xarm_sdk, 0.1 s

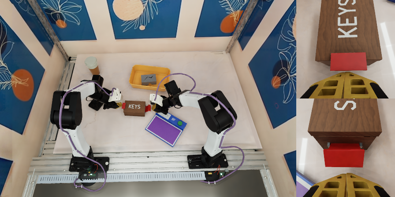R 299 -41 39, 6 70 -71, 100 -10 -1, 0. L 318 160 56, -5 -70 -71, -100 9 -1, 0. Camera -172 -12 961, 51 0 -86, -2 -100 -2
right.set_servo_cartesian([299.1, -41.1, 39.3, -179.3, -44.9, 83.8])
right.set_gripper_position(0)
left.set_servo_cartesian([318.4, 159.6, 56.0, -179.3, -44.8, -95.4])
left.set_gripper_position(0)

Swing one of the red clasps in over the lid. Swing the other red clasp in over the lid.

right.set_servo_cartesian([299.6, -39.7, 39.7, -179.2, -44.5, 84.0])
left.set_gripper_position(4)
